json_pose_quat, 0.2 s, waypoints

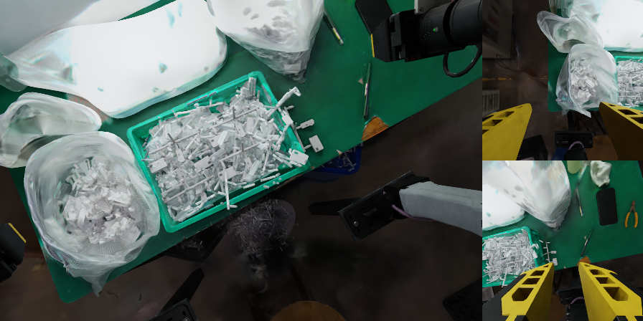R 275 -346 283, 40 1 -92, -23 -97 -11, 34. L 281 359 299, 46 1 -89, 2 -100 0, 94. Camera 152 0 749, 15 -8 -99, -48 -88 0
{"right": {"position": [0.275, -0.346, 0.283], "rotation": [0.031, -0.971, 0.127, -0.200], "gripper": 0.034}, "left": {"position": [0.281, 0.359, 0.299], "rotation": [0.004, -0.972, -0.008, -0.236], "gripper": 0.094}}

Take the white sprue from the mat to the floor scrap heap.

{"right": {"position": [0.268, -0.336, 0.258], "rotation": [0.062, -0.961, 0.236, -0.133]}}
